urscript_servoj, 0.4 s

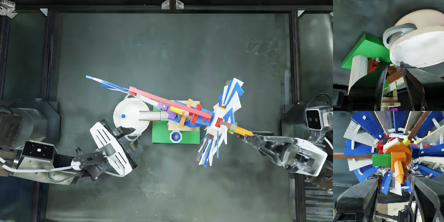R joints 39 -34 65 -105 68 -152, -11 -158 275, 39 92 2, 12 -3 -99, 34. L joints -17 -3 38 37 43 100, -12 99 89, 32 -39 -86, 79 61 2, 18. Camera 2 -4 694, 9 2 -100, 1 -100 -2
servoj([0.6878, -0.5967, 1.1342, -1.8378, 1.1853, -2.6609]) # right
rq_move(109) # right
servoj([-0.2909, -0.0518, 0.6625, 0.6494, 0.7486, 1.7472]) # left
rq_move(180) # left

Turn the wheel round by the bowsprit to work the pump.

servoj([0.8373, -0.6428, 1.1689, -1.7368, 1.3086, -2.7148]) # right
rq_move(107) # right
rq_move(177) # left
